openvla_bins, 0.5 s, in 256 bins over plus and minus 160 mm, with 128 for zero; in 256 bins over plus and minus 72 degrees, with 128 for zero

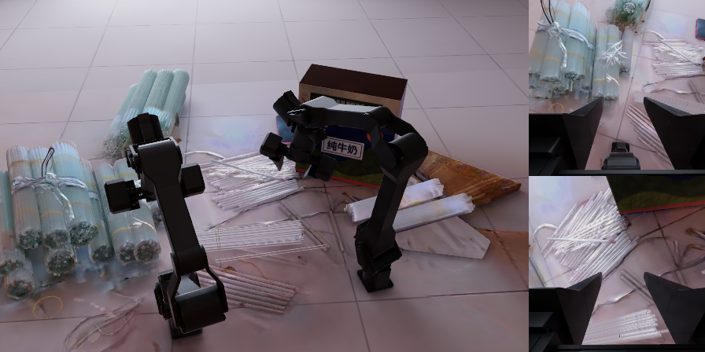R 72 -10 1361, -16 53 83, 92 39 -8, 61. L -227 45 1097, -21 30 93, 93 -22 28, 59. Camera 945, 0 -79 -62

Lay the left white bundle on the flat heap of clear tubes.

20 128 139 136 109 117 197 128 128 128 128 128 128 177
